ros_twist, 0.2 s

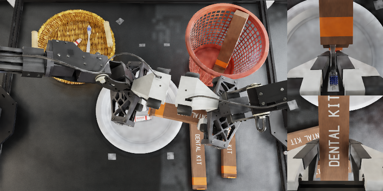R -19 -145 149, 7 23 -97, 97 -24 1, 35. L 18 -11 115, -12 -43 -89, -97 25 1, 6. Camera -155 2 803, 28 -1 -96, 0 -100 1

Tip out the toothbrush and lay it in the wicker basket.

right_twist: {linear: {x: -0.017, y: -0.065, z: 0.007}, angular: {x: 0.00, y: 0.00, z: 0.00}}
right_gripper: {position: 0.000}
left_twist: {linear: {x: 0.007, y: 0.032, z: 0.007}, angular: {x: 0.00, y: 0.00, z: 0.00}}
left_gripper: {position: 0.000}
